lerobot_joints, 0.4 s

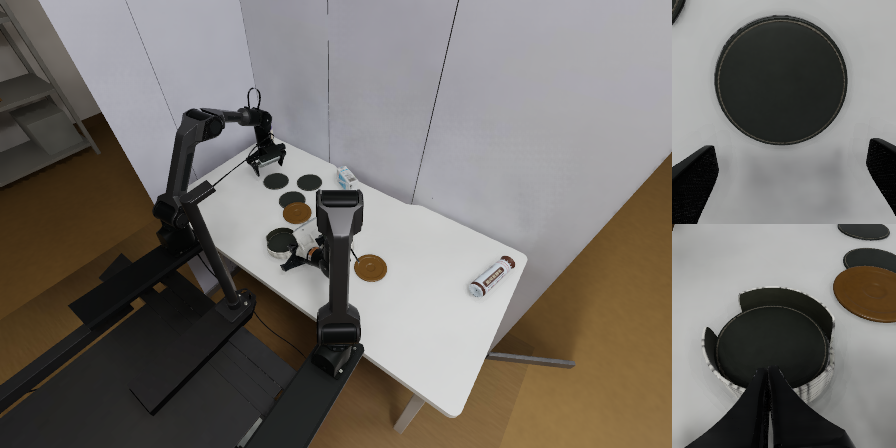R joints 35 118 -25 -41 -61 -4, 184 11 48, 13 86 -49, 99 -15 0, 0. L joints 6 125 -96 1 62 111, 438 352 53, 0 2 -100, -96 28 0, 99. Camera -265 -489 890, 54 39 -74, 59 -81 0
{"right_j1.pos": 35.3, "right_j2.pos": 117.6, "right_j3.pos": -24.8, "right_j4.pos": -40.6, "right_j5.pos": -60.6, "right_j6.pos": -3.7, "right_grip.pos": 0, "left_j1.pos": 6.1, "left_j2.pos": 125.1, "left_j3.pos": -96.0, "left_j4.pos": 1.1, "left_j5.pos": 61.5, "left_j6.pos": 111.1, "left_grip.pos": 99}

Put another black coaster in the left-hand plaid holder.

{"right_j1.pos": 35.3, "right_j2.pos": 117.6, "right_j3.pos": -24.8, "right_j4.pos": -40.6, "right_j5.pos": -60.6, "right_j6.pos": -3.7, "right_grip.pos": 0, "left_j1.pos": 7.7, "left_j2.pos": 127.1, "left_j3.pos": -99.6, "left_j4.pos": 0.2, "left_j5.pos": 63.3, "left_j6.pos": 112.1, "left_grip.pos": 100}
